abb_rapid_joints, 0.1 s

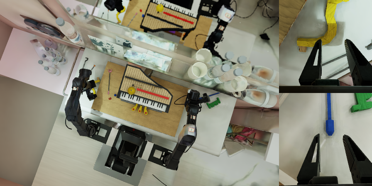R joints 8 136 -122 52 -34 54, 506 -347 56, 40 -51 -76, -78 -62 0, 34. L joints 14 113 -93 67 2 152, 313 415 58, -1 3 -100, -68 74 2, 34. Camera 329 46 1296, 6 2 -100, 36 -93 0
T_ROB_R: MoveAbsJ [7.6,135.8,-121.8,52.2,-33.9,54.1], vmax, fine, tool0;
T_ROB_R: g_MoveTo 33.7;
T_ROB_L: MoveAbsJ [14.1,113.0,-92.6,67.1,2.1,151.8], vmax, fine, tool0;
T_ROB_L: g_MoveTo 33.6;

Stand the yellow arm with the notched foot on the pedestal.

T_ROB_R: g_MoveTo 33.9;
T_ROB_L: MoveAbsJ [14.3,112.2,-87.5,62.9,0.6,152.2], vmax, fine, tool0;
T_ROB_L: g_MoveTo 34.0;
